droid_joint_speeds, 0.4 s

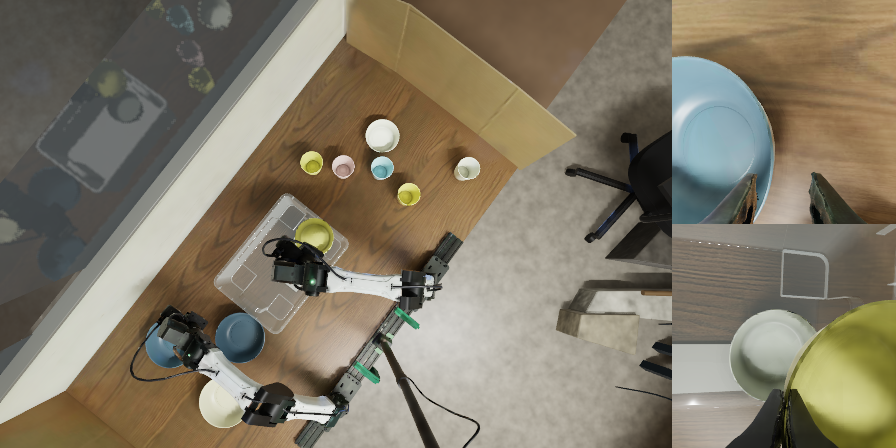R joints 31 110 105 -70 20 24, 394 -87 207, 37 -17 -91, 1 -98 19, 4. L joints 4 131 113 -41 -7 9, 561 329 120, 48 19 -85, 2 -98 -20, 29. Camera 307 -146 1443, 5 -6 -100, -79 -61 0

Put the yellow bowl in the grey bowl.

[0.00, 0.00, 0.01, -0.01, -0.01, -0.01, 1.00, 0.00, 0.01, 0.02, -0.02, -0.01, 0.00, 0.69]
